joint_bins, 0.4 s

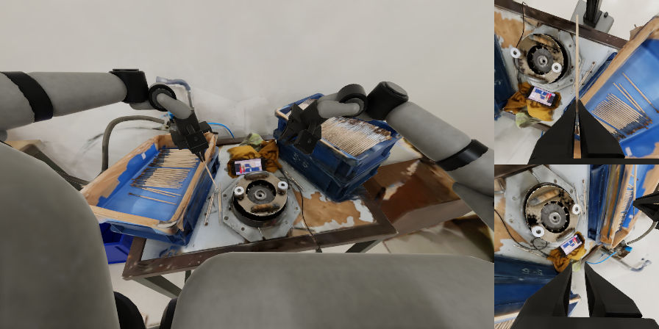R joints -29 51 -20 -126 -21 -35 -74, 478 -46 292, 19 53 -83, 19 81 56, 20. L joints -70 61 -67 -92 -1 -44 -77, 441 198 252, -16 -20 -97, -47 88 -10, 4. Torso joints 680. Base. Camera 66 60 607, 70 1 -71, 1 -100 0

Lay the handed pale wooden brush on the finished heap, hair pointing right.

122 109 113 135 131 103 126 61 133 97 141 139 113 110 125 0 128 128 128 128
